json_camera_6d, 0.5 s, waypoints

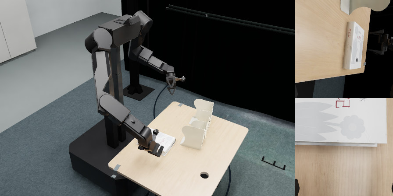R 35 313 1652, 27 45 85, 87 28 -41, 97. L 178 -57 2024, 2 87 -50, -13 -49 -86, 97. Base. Camera 1259, 0 -83 -56
{"right": {"position": [0.035, 0.313, 1.652], "rotation": [0.420, -0.851, 0.315, 0.868, 0.275, -0.414], "gripper": 0.097}, "left": {"position": [0.178, -0.057, 2.024], "rotation": [0.992, -0.079, -0.103, -0.128, -0.493, -0.860], "gripper": 0.097}, "base": [0.000, 0.000, 0.000]}

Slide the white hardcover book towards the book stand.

{"right": {"position": [0.028, 0.334, 1.673], "rotation": [0.478, -0.761, 0.439, 0.855, 0.289, -0.430], "gripper": 0.098}, "left": {"position": [0.174, -0.054, 2.023], "rotation": [0.992, -0.082, -0.099, -0.127, -0.506, -0.853], "gripper": 0.097}, "base": [0.000, 0.000, 0.000]}
